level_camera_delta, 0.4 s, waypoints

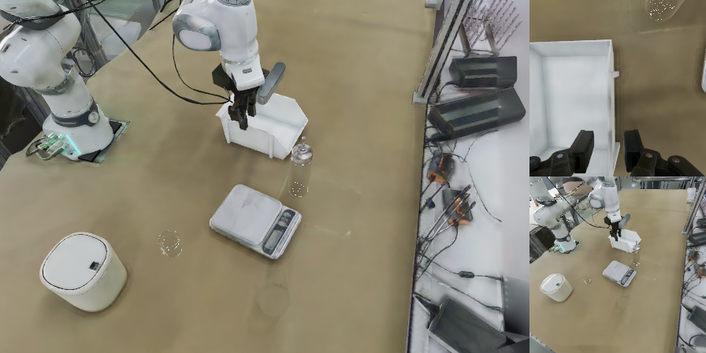R -52 700 749, 3 99 10, -42 10 -90, 32. Camera 836, -1 79 61, 100 1 0

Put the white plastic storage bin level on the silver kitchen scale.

R503550506500500500499
